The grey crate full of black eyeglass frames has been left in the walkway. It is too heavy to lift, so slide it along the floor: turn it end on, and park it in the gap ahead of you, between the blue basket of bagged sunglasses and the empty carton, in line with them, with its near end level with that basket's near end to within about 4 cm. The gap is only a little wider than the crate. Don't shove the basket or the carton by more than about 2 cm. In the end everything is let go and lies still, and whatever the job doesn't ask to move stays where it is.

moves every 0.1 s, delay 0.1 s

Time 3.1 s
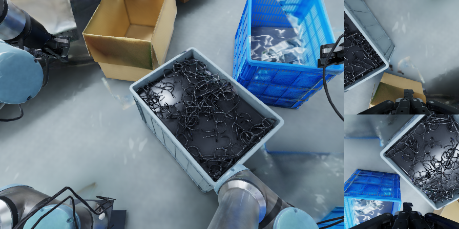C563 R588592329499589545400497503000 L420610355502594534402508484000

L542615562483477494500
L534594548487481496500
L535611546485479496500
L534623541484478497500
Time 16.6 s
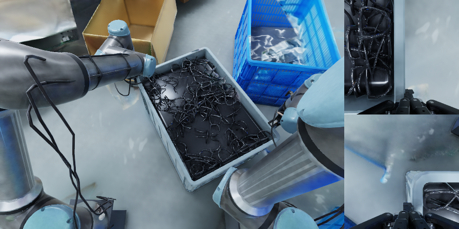C563 R607697331500600500410500456000 L445697399500600499411499455000

R500500494 L502500502
R499500495 L503500503
R498500496 L503500503
R498500497 L503501502500501499500
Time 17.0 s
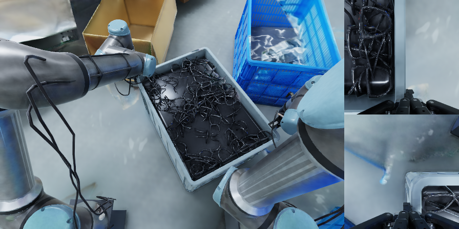C563 R607697330500600500410500456000 L446697400499600499411499455000

R499500498 L503500503
R499499498 L504500503
R499499498 L504500503
R499500497499501500500 L504500503
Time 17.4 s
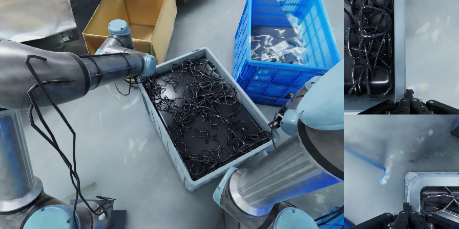C563 R607697329500600501410501456000 L446697400500600499410499456000

R499500497 L504500503
R498501496 L504500504501501500500
R498501496499502501500 L504500504
R497501496 L504500505
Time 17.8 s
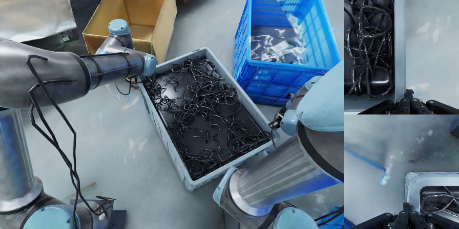C563 R607697329501600500410501457000 L446697400500600499410500456000

R497501495 L505500506500502500500
R497501495 L505500506
R497501495500502500500 L505500506
R496501495 L505500506500502499500
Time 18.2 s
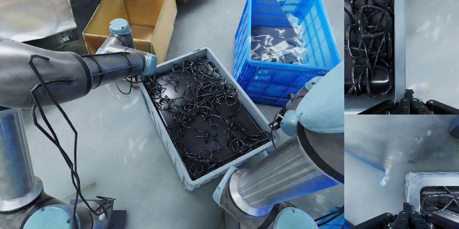C563 R607697328500600500409500458000 L447697402499600499410499457000

R496501495 L506500506
R496501494500502500500 L506500507500503499500
R496502494 L506500507
R496502494499502501500 L506500507
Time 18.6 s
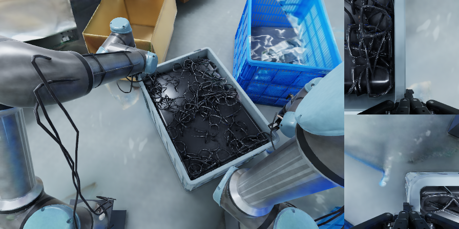C563 R606697327501600501409501459000 L447697403500600499409499459000

R496502494 L506501506
R496502494499502501500 L505501506501502500500
R496501494 L506501506
R496501494499502501500 L506500506501502500500
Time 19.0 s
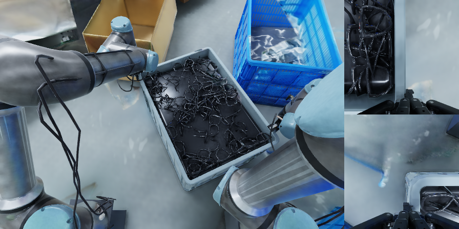C563 R606697326501600501408501461000 L448697404500600499408499460000

R496501494 L506500507500502500500
R496502494500502501500 L506500507500503499500
R496502495 L506500506
R496502495500502501500 L506500506
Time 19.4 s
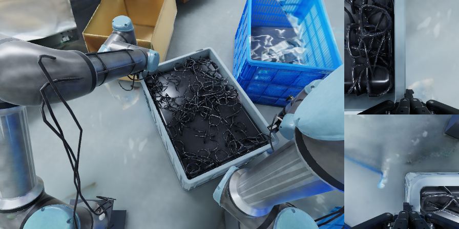C563 R605697325501600500408501462000 L449697406499600500408499461000

R496501495 L506500506
R496501495499502501500 L506500506500502499500
R496501495 L506500506
R496501495499502500500 L506500506
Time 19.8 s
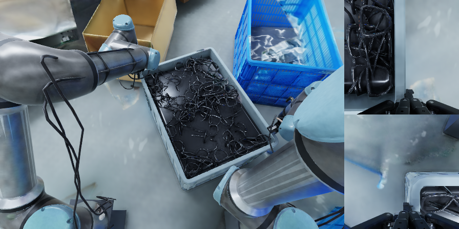C563 R605697324500600501407500463000 L449697407500600500407500463000

R496501495 L506501506500502500500
R496502494500502500500 L506501506
R496502494 L506501506500503500500
R495502494500502501500 L507500506
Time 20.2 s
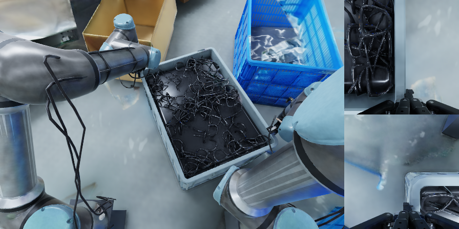C563 R605697323501600500406501465000 L450697408500600499407499464000

R495502494 L507500506
R495501495499502501500 L507500506
R495501495 L507500506500502499500
R495501495499502501500 L507500506
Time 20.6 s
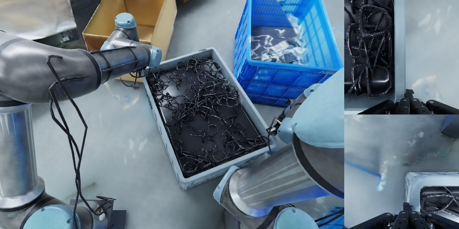C563 R604697322501600501406501466000 L451697410499600499406499465000

R496501495 L507501506500503499500
R496501495500502501500 L507501506
R496501495 L507501506
R496502495500502500500 L507500506
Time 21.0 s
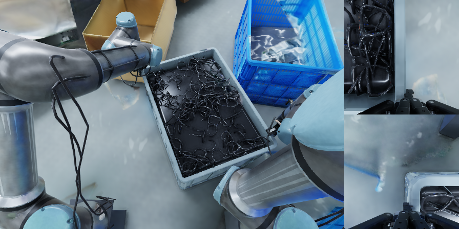C563 R603697321500600500405500467000 L452697411500600499406500467000

R496502495 L507500506500502500500
R495502495500502500500 L507500506
R495501495 L507500506501503500500
R495501495499502501500 L507500505
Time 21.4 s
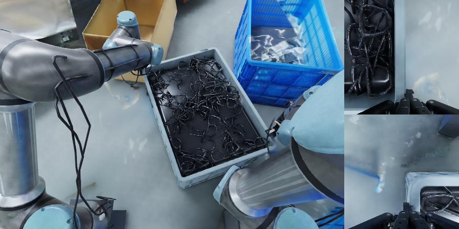C563 R603697320501600501405501469000 L452697412499600499405499468000

R495501495 L507501505
R495501495499502501500 L507501505
R495501495 L508501506500502499500
R496502494500502501500 L508501506
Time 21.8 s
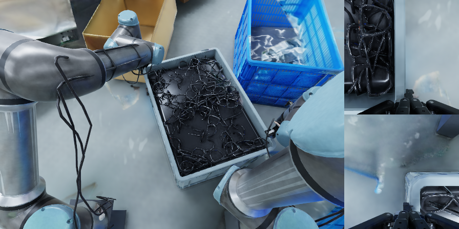C563 R602697319501600500404501470000 L453697414499600500405499469000

R496502494 L508501505500503499500
R496502495500502501500 L508500505
R496501495 L507500505
R495501495499502501500 L507500505
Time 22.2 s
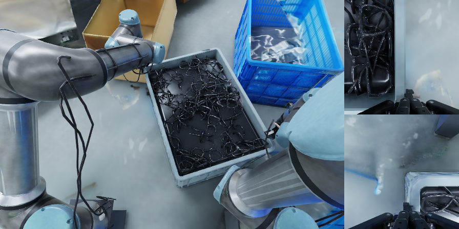C563 R602697318500600501404501472000 L454697415500600500404500471000

R495501495 L507501505500502500500
R495501495499502500500 L507501505
R495501495 L508501505500503500500
R495501495500502500500 L508501505
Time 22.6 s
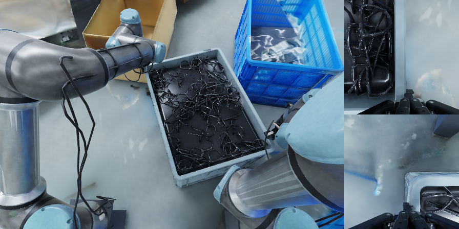C563 R601697317500600500404501473000 L455697416499600500404499472000

R495502495 L508501505
R495502495500502501500 L508501505
R495502495 L508501505500502499500
R495501495500502501500 L508500505
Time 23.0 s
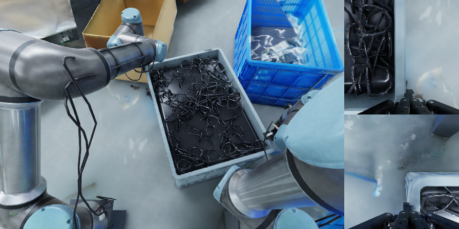C563 R600697316501600501403501475000 L456697417499600500404499474000

R495501495 L508500505500503499500
R495501495499502501500 L508500505
R495501495 L508501505
R496501496 L507501504
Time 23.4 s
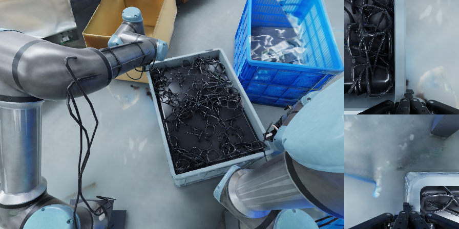C563 R600697315501600501403501476000 L457697419499600500403500475000

R496501496499502501500 L507501504
R496501497 L506501504500502500500
R496501497 L506501503
R496502497 L506501503
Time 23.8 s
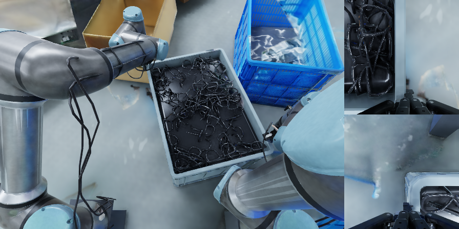C563 R599697315500600500403500477000 L457697420499600500403499476000

R496502497 L506501503
R496502497500501500500 L506501503
R497501497 L506501502
R497501497 L506501502500502499500
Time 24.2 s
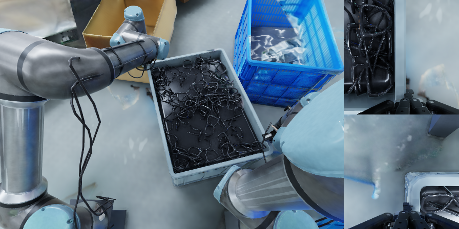C563 R599697314501600500402501478000 L458697420499600500403499477000

R497501497 L506501502
R496501497500501501500 L506501502
R497501497 L506501502
R497501497 L506501502
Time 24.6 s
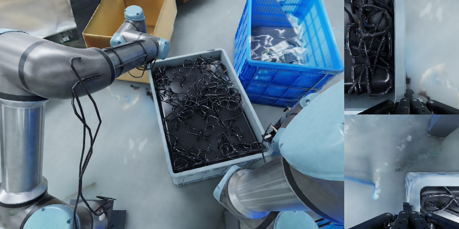C563 R598697314501600501402501479000 L458697421499600500402499478000

R496501497499501501500 L506501502
R496501497 L506501503499501499500
R496502497 L506501502
R497502498 L505501502
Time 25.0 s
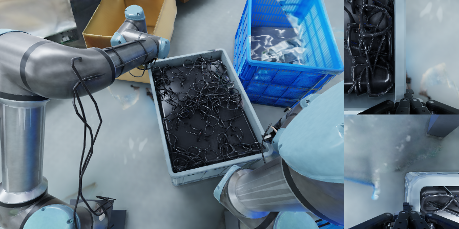C563 R598697313500600500402501480000 L459697421500600500402500479000

R497502498 L505500501
R497501499 L504501500
R498501499 L504501500
R498501499 L504501500
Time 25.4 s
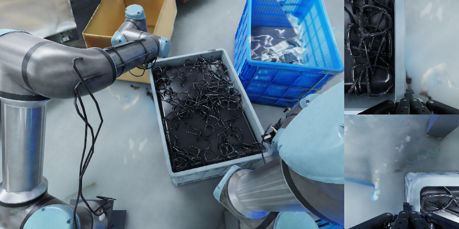C563 R598697313500600500402500480000 L459697422500600499402500479000

R497501499 L504501500
R498501499 L503501500
R498501499 L503501500
R498501499 L503501499
R498501499 L503501499
R498501499 L503501499
R498501499 L503501499
R498501499 L503501499
R497501499500501500500 L504501500
R497501499 L504501501500501500500
R497501498 L505501502
R496501497 L506501502
R496501497500501501500 L507501503500502500500
R495501496 L507501504
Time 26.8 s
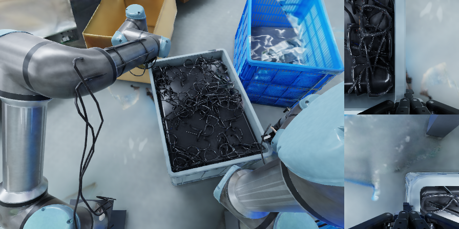C563 R598697312501600500402501481000 L460697422499600499402499479000

R495502496500502501500 L508501504500503499500
R495502495 L508501504
R495502495 L508501504
R495501495500502501500 L508501504
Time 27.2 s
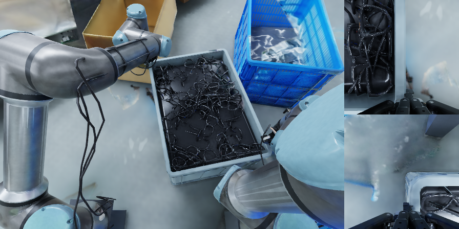C563 R597697312501600501402501482000 L460697423500600500402500481000

R495501495 L508501504500502500500
R495501496499502501500 L508501505
R495501496 L508501505500503500500
R495501496499502501500 L508501505
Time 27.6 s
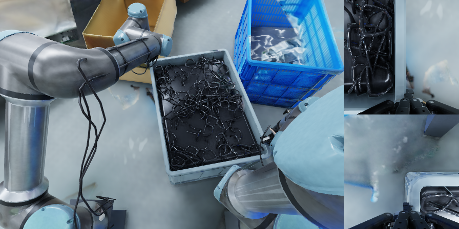C563 R596697311501600501401501483000 L461697425499600500402499482000

R495501496 L509501505
R494501495500502500500 L509500504
R494501495 L509500504500502499500
R494501495500502500500 L509501504
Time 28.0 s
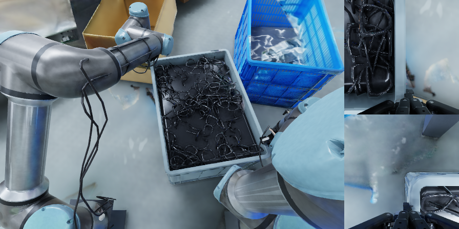C563 R596697310501600500401501485000 L462697426499600500401499484000

R494502496 L509501504500503499500
R494502496499502501500 L509501504
R495502496 L509501504
R495501496 L509501504
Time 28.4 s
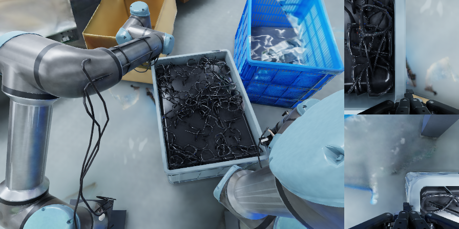C563 R595697309501600500401501487000 L463697427500600500401500486000

R494501496500502501500 L509501504500502500500
R494501495 L509501504
R494501495 L509501504500503500500
R495501496500502501500 L508501504
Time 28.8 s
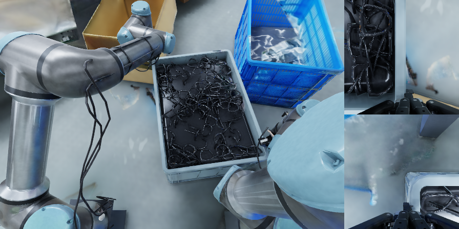C563 R594697308501600500401501488000 L465697428499600500401499487000

R495501496 L508501504
R495501496 L508501504500502499500
R495501496499502501500 L509501504
R494501496 L509501504500502499500
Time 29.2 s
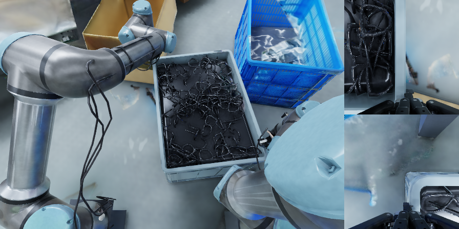C563 R593697307501600501401501489000 L466697429499600500401499488000

R494501495499502501500 L509501504
R494501495 L509501504500503499500
R494502495500502500500 L509501503
R494502496 L509501503
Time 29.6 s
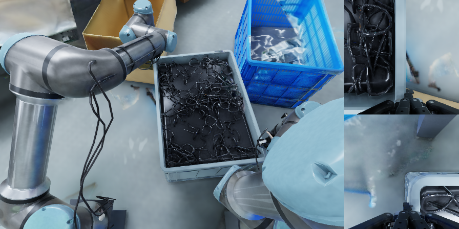C563 R593697306500600500400500491000 L467697430500600500401500490000

R494502496500502500500 L509501503500503500500
R494501496 L509502503
R494501496500502501500 L509502504
R495501496 L509502504499502500500
